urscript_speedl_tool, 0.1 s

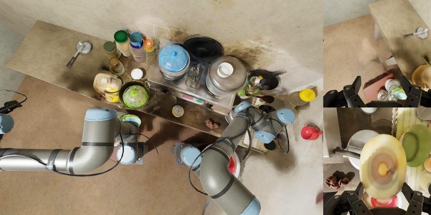R 585 1028 122, -1 100 0, 92 0 -39, 85. L -774 793 165, -18 92 35, 71 -13 69, 88. Camera 1192, 0 97 23, 100 0 0

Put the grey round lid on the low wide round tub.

speedl(in_tool([0.051, 0.082, 0.033, 0.00, 0.00, 0.00]), a=5) # right
rq_move(64) # right
speedl(in_tool([0.000, 0.000, 0.000, 0.00, 0.00, 0.00]), a=5) # left
rq_move(0) # left
